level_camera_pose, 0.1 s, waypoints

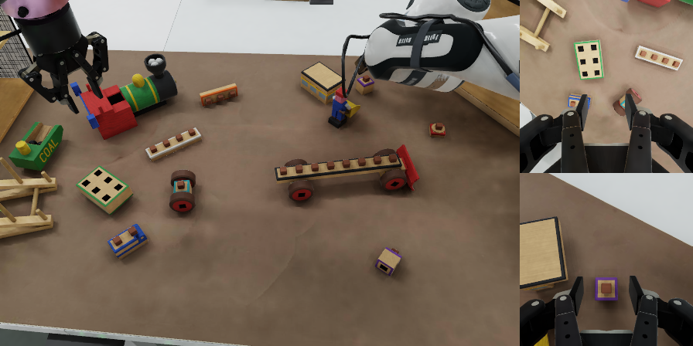R 242 626 805, -25 81 52, 90 0 44, 53. L -312 452 517, -1 100 -1, 67 1 74, 45. Camera 703, -3 79 61, 100 4 0
R560656451475581552590500544053 L422613379499600499567501574045

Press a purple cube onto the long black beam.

R560660451475582552590500544054 L422613379500600500567500575045
